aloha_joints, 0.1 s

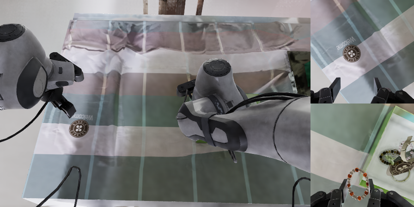R joints 10 0 9 -144 -2 143 -4, 439 -157 137, 0 -2 -100, 41 -91 2, 41. L joints 6 -19 -6 -144 -2 125 36, 426 308 256, 0 0 -100, -58 -81 0, 63. Camera 69 -7 964, 48 1 -88, 3 -100 0
[0.103, -0.333, -0.100, -2.510, -0.034, 2.178, 0.637, 0.71, 0.175, 0.006, 0.149, -2.505, -0.036, 2.498, -0.078, 0.46]

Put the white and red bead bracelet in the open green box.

[0.103, -0.333, -0.100, -2.510, -0.034, 2.178, 0.637, 0.70, 0.122, -0.009, 0.095, -2.530, 0.005, 2.516, -0.185, 0.01]
